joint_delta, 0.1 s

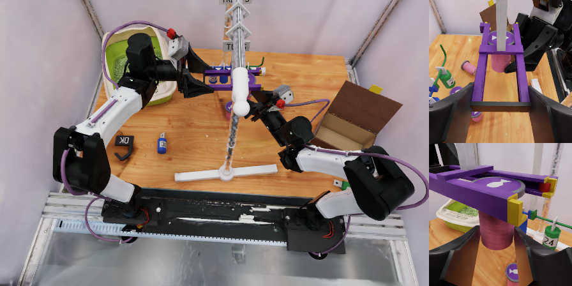R joints 37 80 26 74 -5 1, 315 -45 279, 70 63 34, 67 -74 1, 40. L joints -13 82 63 18 73 2, 312 63 333, 6 -100 0, -100 -6 0, 64. Camera -193 27 921, 46 2 -89, 6 -100 1

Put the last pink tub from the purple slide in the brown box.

R484477475505494507484 L500500500500500500484
